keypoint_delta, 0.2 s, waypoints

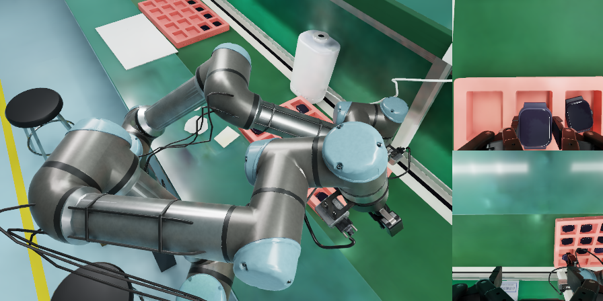R 294 594 331, 42 88 22, -49 2 87, 87. L 480 953 679, -1 100 0, -83 -1 -56, 47. Camera 1011, 0 78 63, 100 0 0

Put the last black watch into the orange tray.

R500500500502500496498500504 L501521499536500522468499477
